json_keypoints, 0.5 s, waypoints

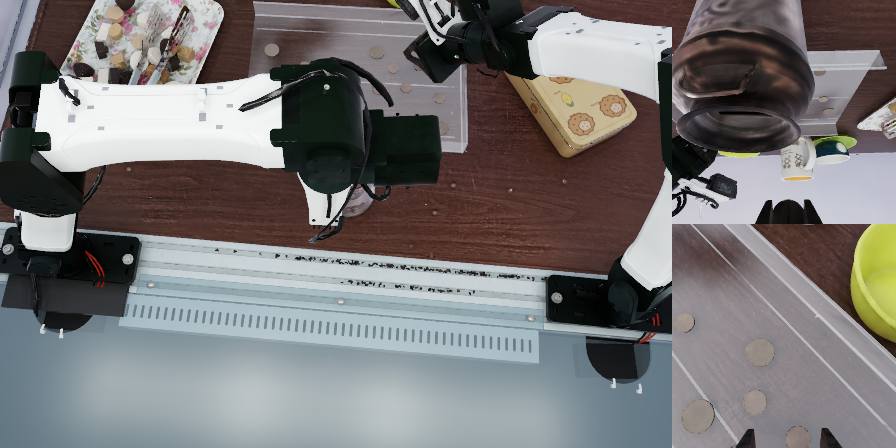R 372 -88 61, 43 48 -76, 77 -64 3, 34. L 145 34 204, 59 6 -81, -6 100 3, 17. Camera -166 5 817, 30 1 -95, 9 -100 2
{"right": {"points": [320.7, -146.1, 152.4, 350.8, -70.7, 60.0, 392.8, -105.3, 61.4]}, "left": {"points": [74.6, 26.7, 301.1, 144.1, 52.2, 204.8, 146.4, 15.3, 203.8]}}

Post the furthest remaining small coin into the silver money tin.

{"right": {"points": [343.6, -98.5, 118.1, 372.2, -15.1, 32.2, 415.9, -47.8, 32.3]}, "left": {"points": [60.0, 7.6, 291.1, 136.8, 25.0, 199.1, 137.2, -7.6, 199.1]}}
